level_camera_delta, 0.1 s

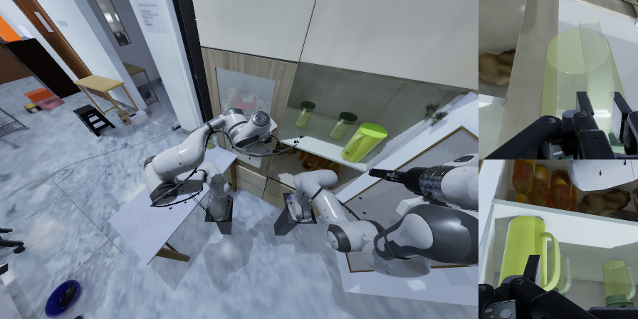R 521 443 280, 18 76 62, -96 0 28, 89. L 119 617 633, 12 86 50, -98 1 21, 21. Camera 1104, -1 78 63, 100 1 0

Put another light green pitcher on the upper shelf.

R500500500500500500500 L590468481498509502479
